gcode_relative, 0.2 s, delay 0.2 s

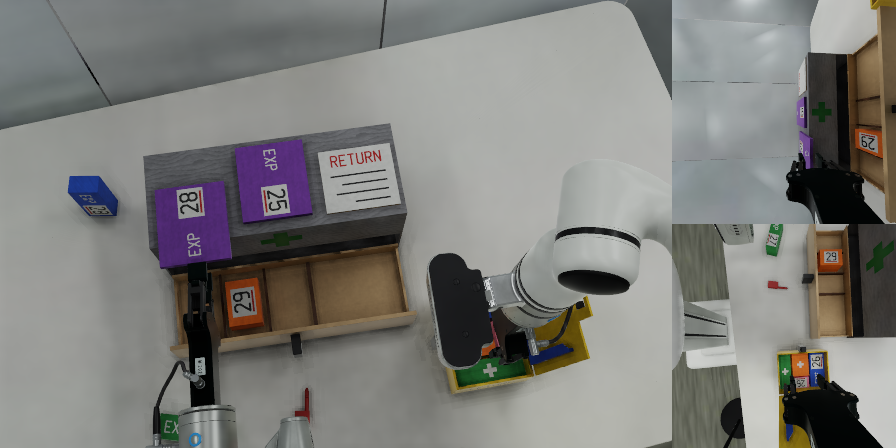R 287 -173 87, 0 2 -100, 100 -6 0, 46. L 397 133 141, 99 -10 -7, -7 0 -100, 25. Camera 164 37 900, 33 -7 -94, -22 -98 0

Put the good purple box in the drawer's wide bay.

T1 G91 G1 X0.0 Y0.0 Z0.0 A0.0 B0.0 C0.0 S45.1
T2 G91 G1 X-1.1 Y-2.2 Z-4.1 A0.0 B-1.5 C0.5 S25.4
